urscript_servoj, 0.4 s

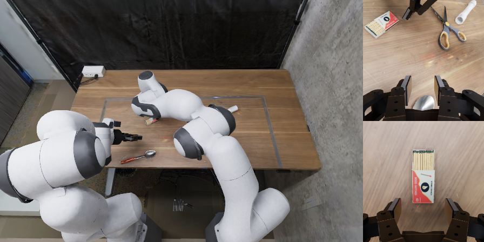R joints 33 49 1 -81 -2 129 -128, 607 157 60, 1 -1 -100, 88 47 0, 56. L joints 20 -2 -6 -156 -79 133 56, 416 231 128, 35 -65 -67, -43 -75 51, 30. Camera -97 -27 1106, 53 2 -85, 1 -100 -2
servoj([0.5755, 0.8484, 0.0240, -1.4053, -0.0384, 2.2544, -2.2302]) # right
rq_move(87) # right
servoj([0.3500, -0.0306, -0.0968, -2.7180, -1.3800, 2.3151, 0.9859]) # left
rq_move(165) # left

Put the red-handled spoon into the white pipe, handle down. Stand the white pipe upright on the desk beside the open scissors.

servoj([0.6010, 0.7432, -0.0236, -1.5244, -0.1201, 2.2410, -2.1722]) # right
rq_move(68) # right
servoj([0.3093, -0.0778, -0.1414, -2.7479, -1.3092, 2.4404, 1.0047]) # left
rq_move(164) # left
